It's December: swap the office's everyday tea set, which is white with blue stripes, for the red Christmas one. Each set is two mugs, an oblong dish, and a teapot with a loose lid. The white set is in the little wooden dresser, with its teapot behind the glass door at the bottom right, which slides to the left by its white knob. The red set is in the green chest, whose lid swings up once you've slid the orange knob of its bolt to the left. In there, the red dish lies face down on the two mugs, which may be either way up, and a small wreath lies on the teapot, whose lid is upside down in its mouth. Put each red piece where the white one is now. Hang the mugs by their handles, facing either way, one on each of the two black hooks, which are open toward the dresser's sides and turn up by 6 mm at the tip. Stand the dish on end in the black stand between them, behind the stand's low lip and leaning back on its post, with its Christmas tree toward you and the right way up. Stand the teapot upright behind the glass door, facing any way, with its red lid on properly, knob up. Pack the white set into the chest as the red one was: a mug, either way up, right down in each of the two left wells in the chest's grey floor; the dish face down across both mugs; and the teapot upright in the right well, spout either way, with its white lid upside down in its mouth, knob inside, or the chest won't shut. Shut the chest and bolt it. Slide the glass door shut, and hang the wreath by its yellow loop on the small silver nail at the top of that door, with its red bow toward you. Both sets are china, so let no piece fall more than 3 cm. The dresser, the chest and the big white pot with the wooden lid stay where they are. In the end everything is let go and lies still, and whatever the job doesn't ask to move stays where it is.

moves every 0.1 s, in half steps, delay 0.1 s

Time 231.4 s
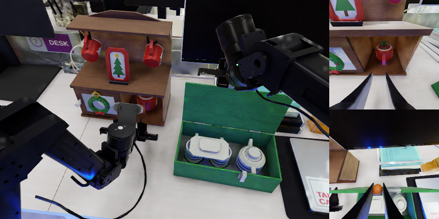C546 R544592362514568572598499482018 L477639370514527595599501485031

R486514429494502501490 L434482501506504497500
R486520431492502501490 L436482505506504497500
R486522427492500501490 L430480508506504499500
R491518451494500503490 L460484504
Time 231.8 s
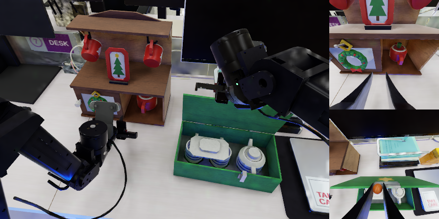C546 R542593349514570570598499481018 L463637371513525596599501486031

R491524455494500503490 L460486504
R490532447494500503490 L448486504
R487540435492500501490 L428482506
R491530455492500501490 L460486504
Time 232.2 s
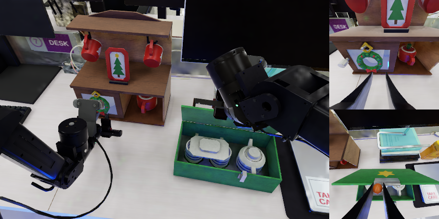C546 R540596341513571570598500481018 L452635372514524596599501486031

R493536456490500501490 L462490502504504500500
R490548449490500501490 L448490502
R487558441490500501490 L426484506
R490568443488500501490 L436482507506504499500
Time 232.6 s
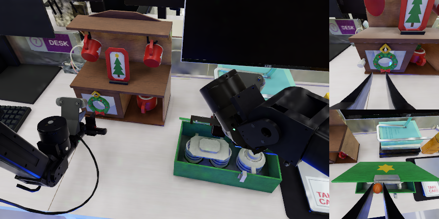C546 R539601333513572568598500481018 L441634372513523596599500486031

R490576445488498501490 L446488504504504500500
R491572451488498501490 L458490503
R492572461488500501490 L478492502
R492574467488500501490 L498494502
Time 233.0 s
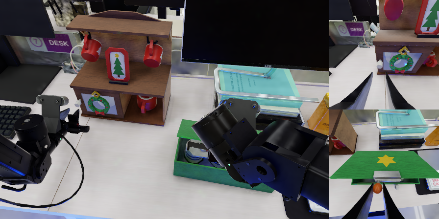C546 R537611324513574566598500481018 L430632373513522597599500486031

R495572472490500503490 L506494501
R494564481492500503490 L504494502
R495552489494500503490 L504496502
R497548490 L504496502
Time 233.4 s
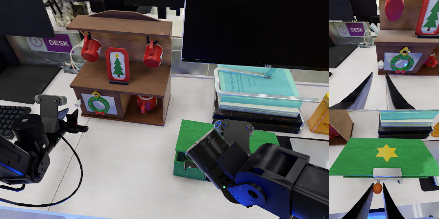C546 R536622319512577563598499482018 L430632373514522597599500486031

R497546494496502502490 L502496500
R498542496
R498540498496502502490
R498538498
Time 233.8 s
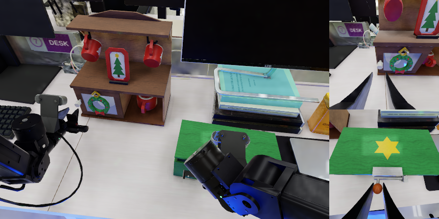C546 R535629317512578561598499482018 L430632373515522596599500485031

R498526500
R498514502
R498508502
R498508502
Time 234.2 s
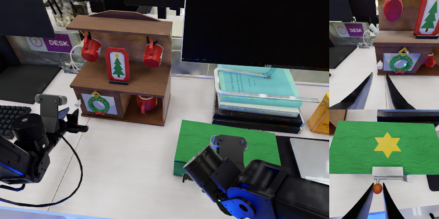C546 R535632317512579560598499482018 L430632373515521597599500485031

R508508501
R516508500
R514504498
R516502498
R520502498
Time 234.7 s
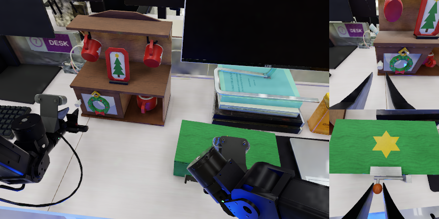C546 R536633317511579560598500483018 L430631373515521597599500485031

R520502498
R520500498
R520500498
R520500498
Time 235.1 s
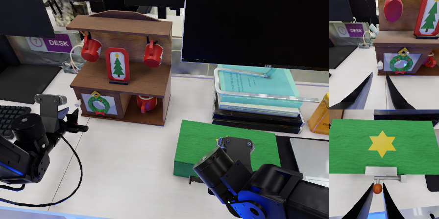C546 R539633316511579560598500483018 L430631373515521597599500485031

R514500500
R510502501
R508502501
R508500501
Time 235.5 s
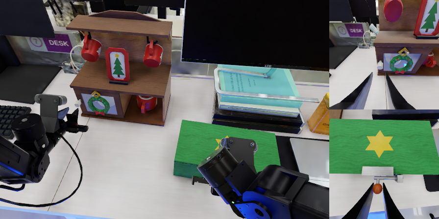C546 R540633316510579560599500483018 L430631373515521597599500485031

R508500501
R508500501
R506500501
R506500501
R506500501
R506500501
R506500501
R506500501 L504502516
R506500501 L505504530
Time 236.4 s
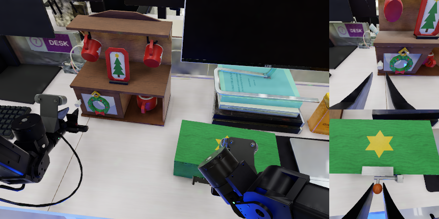C546 R540633316510579560599501483018 L430631374515521597599500485031

R506500501 L506510532
R506500501 L502512518
R506500501 L502510514
R506500501 L502510516
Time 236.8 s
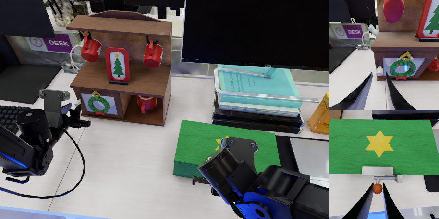C546 R540633316510579560599501483018 L431631378516520597599500484031

R506500501 L502512516
R506500501 L502512514
R506500501 L502510516
R506500501 L502512516
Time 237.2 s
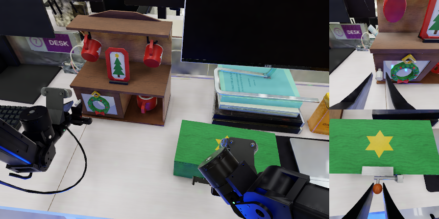C546 R540633316510579560599501483018 L431632381516520597599500484031

R506498501 L501512510
R506498501 L500510504
R506500501 L500508502
R506500501 L500510502
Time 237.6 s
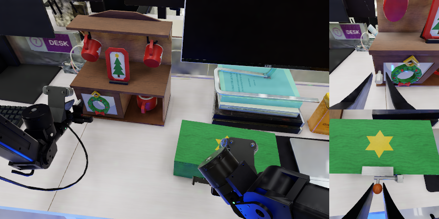C546 R540633316510579560599501483018 L431632383516520597599500484031

R506498501 L500510500
R506498501 L500508500
R506500501 L500506500
R506500501 L500504500
R506498501
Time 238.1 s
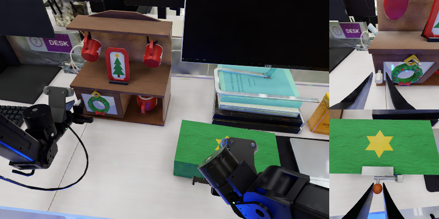C546 R540633316510579560599501483018 L431633383515521597599500484031

R506498501
R506500501500502498519 L500500500502500500477
R506500501500502498519 L500500500502500500477
R502500500500500498513 L500498500502500500487
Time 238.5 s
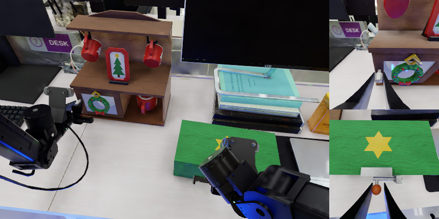C546 R542633317512579561598500481028 L431634383515521597599500485019

R491502493 L500498500502500500493
R489502493 L500498500502500500493
R491502495 L500496500502500500493
R492502497
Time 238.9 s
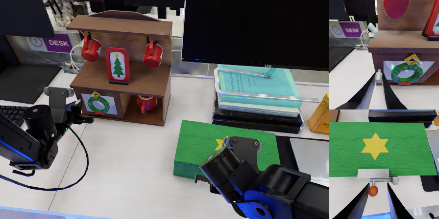C546 R542632317513578561598499480035 L431634383515521597599500485016

R494502499
R496500498
hold
hold
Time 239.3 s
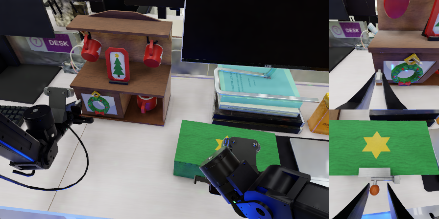C546 R542633316512579560598500481035 L431634383515521597599500485016

hold
R496480486 L524498497
R495462470 L547498493
R510448461 L555498492
R529446455 L553500492
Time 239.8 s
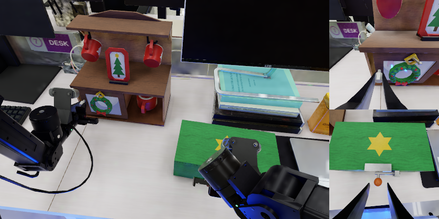C546 R540628313510579560599501483035 L436634382515520597599500485016

R530458464 L540500494
R539464468 L540500494
R550464464 L545498493
R547466469 L540500494
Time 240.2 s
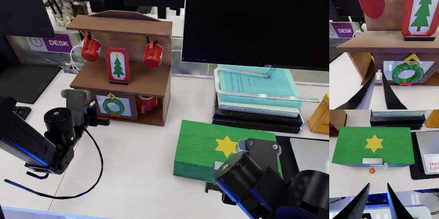C546 R546620305510579560598501482035 L445634381515520597599500485016

R543470471 L544500493
R543470471 L553498492
R530478481 L540498496
R515494492 L534498496498500500490
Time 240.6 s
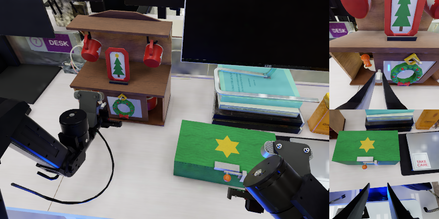C546 R553613300510579561598502481035 L454634379515521597599500485016

R504502500 L538498494
L540500494
L526500497
L522498498
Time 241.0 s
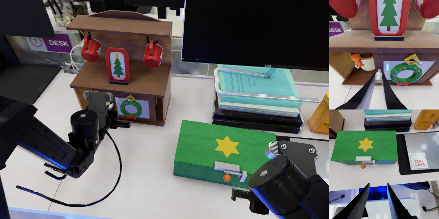C546 R554613299511579560598501481035 L460634378515521597599500485016

L522498498
L522500498
L518498498
L518498498
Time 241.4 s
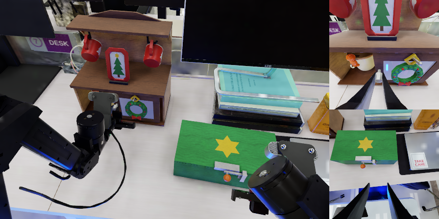C546 R554613299511579560598501481035 L463634378515521597599500485016

L518500498
L520498498
L512498499
L506498501
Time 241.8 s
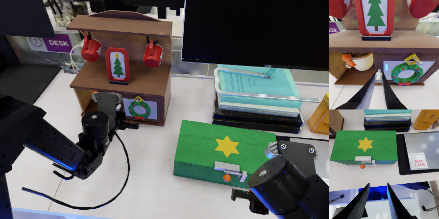C546 R554613299511579560598500481035 L466634377515521597599500485016

L504498502
hold
hold
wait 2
L500500502500500500517
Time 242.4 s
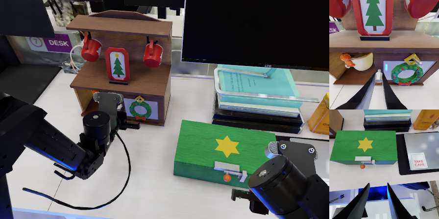C546 R554613299511579560598500481035 L467634377515521597599500485016

L500500500500500500517
L500500500500500500512
L498506498
L498506498
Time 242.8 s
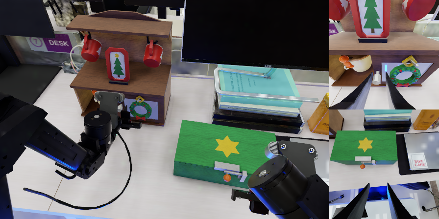C546 R554613299511579560598500481035 L468633378516520597599500484031

L498506498
L498506498
L498504498
hold
L493498471
L490490443
L495484456
L487476459
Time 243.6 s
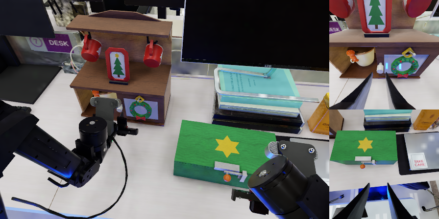C546 R554613299511579560598500481035 L466633371515522596599501485031

L474476449
L467472441
L462474444
L462476450
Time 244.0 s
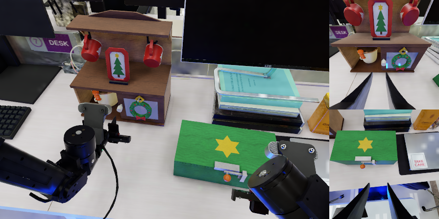C546 R554613299511579560598500481035 L461628361515520597599501485031

L467480457
L476486464
L488496481
L492498485
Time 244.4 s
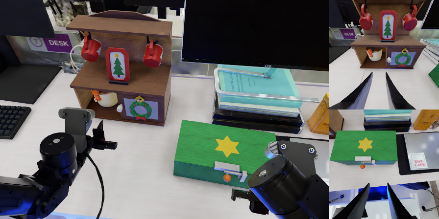C546 R554613299511579560598500481035 L454623353514520597599500485031

L490496483
L488492481
L492496485
L494498487
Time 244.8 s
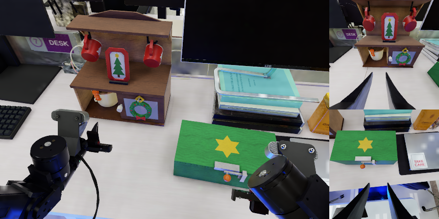C546 R554613299511579560598500481035 L452622350514520597599500485031

L495498489
L493498489
L493498489
L497500492
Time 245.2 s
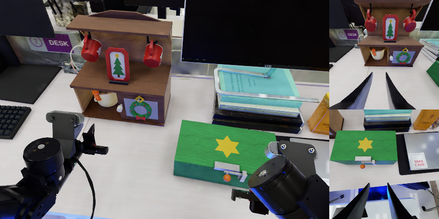C546 R554613299511579560598500481035 L450621348514520597599500485031

L502502496
L502502498
hold
hold
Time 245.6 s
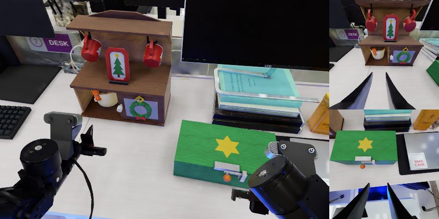C546 R554613299511579560598500481035 L449621347515520597599500485031

L504502500
hold
hold
hold
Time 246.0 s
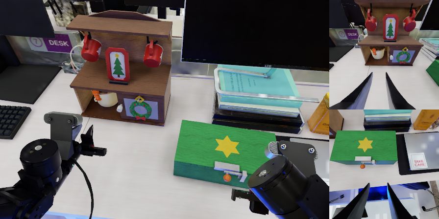C546 R554613299511579560598500481035 L450621347515521597599500485031

hold
hold
hold
hold
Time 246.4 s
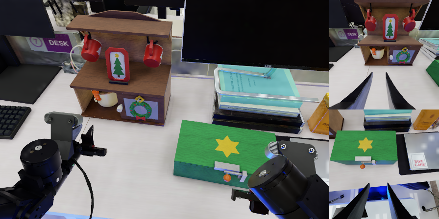C546 R554613299511579560598500481035 L450621347515521597599500484031

hold
hold
hold
hold
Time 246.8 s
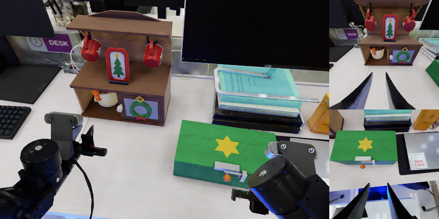C546 R554613299511579560598500481035 L450621347515521597599500484031

hold
hold
hold
hold
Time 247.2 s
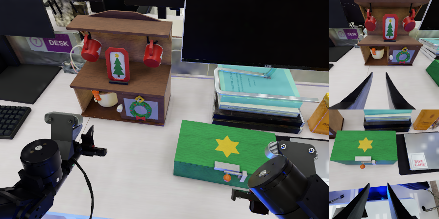C546 R554613299511579560598500481035 L450621347515521597599500484031

done
